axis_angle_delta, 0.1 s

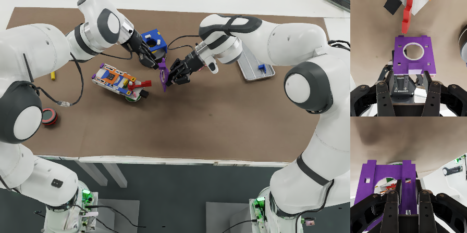R 446 39 89, -36 76 -54, -93 -27 24, 25. L 476 92 174, -4 -57 -82, 94 26 -23, 52. Camera -181 9 1031, 44 0 -90, 3 -100 2

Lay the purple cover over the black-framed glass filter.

right position: -0.2 -0.2 0.3; rotation: -0.83 -0.51 0.21 0.3; gripper: 0.0
left position: 1.0 -0.4 -0.5; rotation: -0.85 0.17 0.50 2.1; gripper: 5.1
